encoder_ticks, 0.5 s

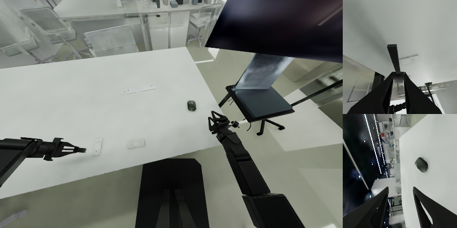R joints 17 15 3 -99 -104 0 12, 480 -216 164, 94 29 -16, -17 -1 -99, 54. L joints -16 -55 5 70 108 52 -64, 303 549 84, 8 -41 -91, 99 -9 13, 23. Torso joints 20. Base. Camera 218 22 650, 49 -1 -87, 0 -100 1
2245,2218,2080,922,863,2043,2185,54,1864,1419,2109,2850,3275,2634,1325,23,20,0,0,2048

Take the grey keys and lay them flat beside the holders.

2245,2218,2080,922,863,2043,2185,55,1988,1390,1964,2644,3214,2539,1230,10,20,0,0,2048
